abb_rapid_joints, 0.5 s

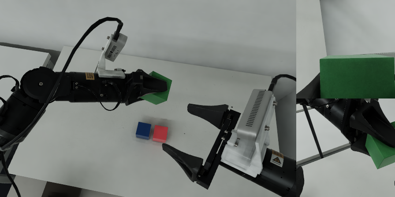R joints 9 68 -72 71 63 -64, 246 -61 411, 35 90 -25, 90 -40 -15, 88. L joints -20 89 -91 -60 56 -12, 338 6 373, 33 -86 -39, -9 -44 90, 48. Camera 144 -14 749, 41 7 -91, 18 -98 0
T_ROB_R: MoveAbsJ [9.3,68.0,-72.5,71.4,62.8,-64.1], vmax, fine, tool0;
T_ROB_R: g_MoveTo 87.9;
T_ROB_L: MoveAbsJ [-20.1,88.8,-91.2,-59.6,56.0,-12.1], vmax, fine, tool0;
T_ROB_L: g_MoveTo 48.1;

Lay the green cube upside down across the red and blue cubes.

T_ROB_R: MoveAbsJ [4.4,58.1,-69.1,88.9,62.7,-59.2], vmax, fine, tool0;
T_ROB_R: g_MoveTo 88.6;
T_ROB_L: MoveAbsJ [-23.7,77.7,-85.2,-82.9,55.4,-28.8], vmax, fine, tool0;
T_ROB_L: g_MoveTo 6.0;
